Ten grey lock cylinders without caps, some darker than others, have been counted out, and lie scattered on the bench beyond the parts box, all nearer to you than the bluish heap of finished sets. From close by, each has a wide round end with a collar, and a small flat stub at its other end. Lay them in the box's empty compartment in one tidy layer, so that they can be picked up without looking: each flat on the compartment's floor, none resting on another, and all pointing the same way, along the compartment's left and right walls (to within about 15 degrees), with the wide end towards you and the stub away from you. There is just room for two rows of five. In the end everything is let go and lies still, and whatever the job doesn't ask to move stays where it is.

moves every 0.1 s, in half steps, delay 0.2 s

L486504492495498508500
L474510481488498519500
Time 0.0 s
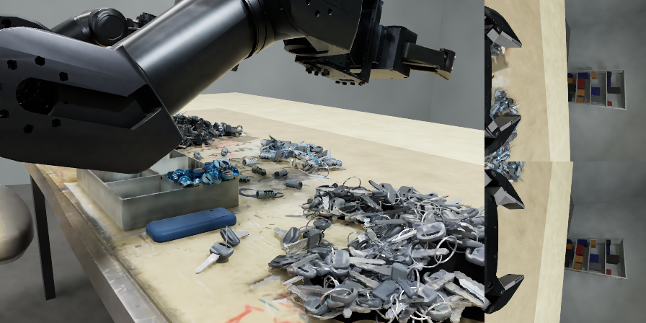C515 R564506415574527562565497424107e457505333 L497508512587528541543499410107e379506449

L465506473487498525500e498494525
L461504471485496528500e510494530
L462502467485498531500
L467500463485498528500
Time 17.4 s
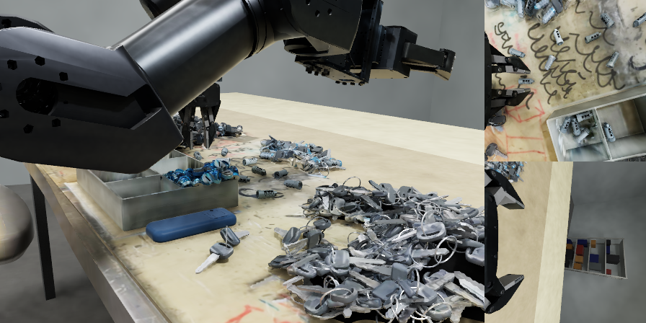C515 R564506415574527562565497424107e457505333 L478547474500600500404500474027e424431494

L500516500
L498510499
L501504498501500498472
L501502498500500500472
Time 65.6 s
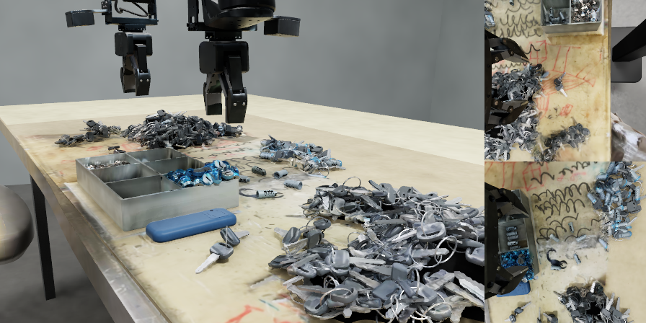C515 R493529430500600501535501406081e511458347 L443523491501600500446501584068e374429509

R525532513500536500474
R517536511499536502482
R507522504499520502489
R504520505499518502481e498500511
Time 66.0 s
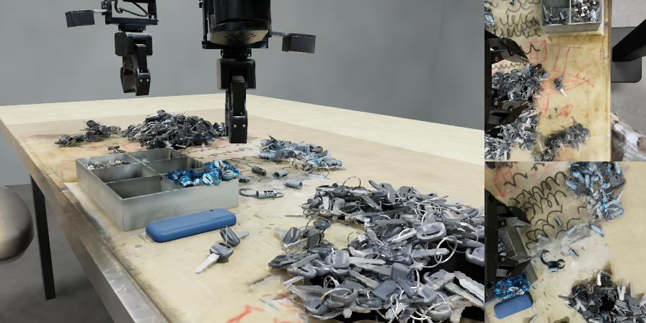C515 R498535432501600501509501400050e510459350 L443523491501600500446501584068e374429509

R510524506500524500483e496502514
R513522506498520499490
R505514503500512500500
R502514501500510500500
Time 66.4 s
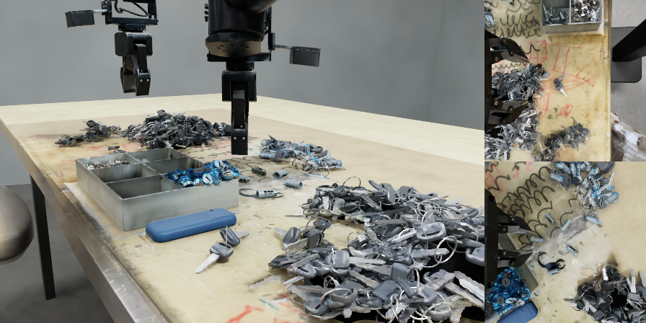C515 R500540434500600500494500400029e509461352 L443523491501600500446501584068e374429509

R503514502500512500500
R503516502499514502500
R503516502499514502500
R503516502499514502500
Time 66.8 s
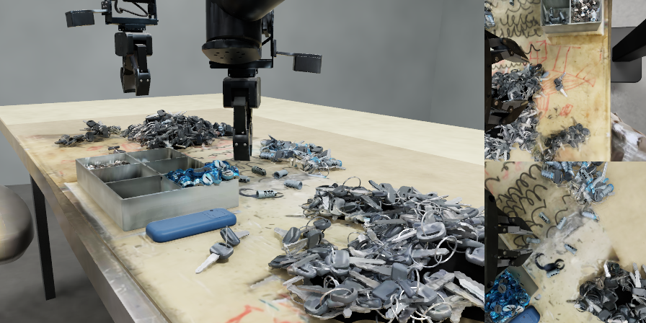C515 R501542434501600500486500401028e508462353 L443523491501600500446501584068e374429509

R501514503502512501500
R499508502502506501500
R498504499
hold
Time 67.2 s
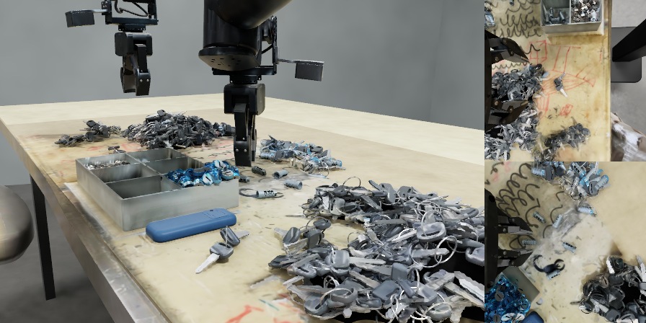C515 R502545435501600501478501403028e507464354 L443523491501600500446501584068e374429509

hold
R499520497499504502500
R499540497499506502500
R498540496
R498530496
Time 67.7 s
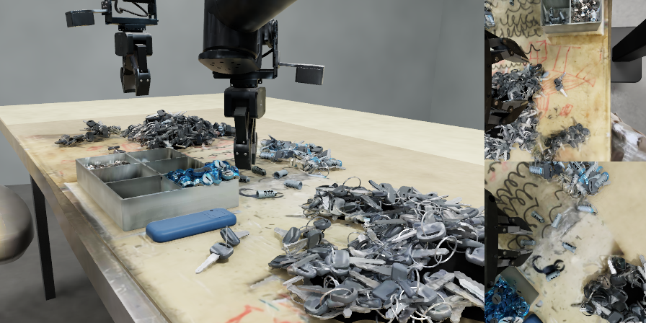C515 R502547435500600501476501403028e506465354 L443523491501600500446501584068e374429509

R499516497
R499510497
R499506497498500499471
R499504497498500499471
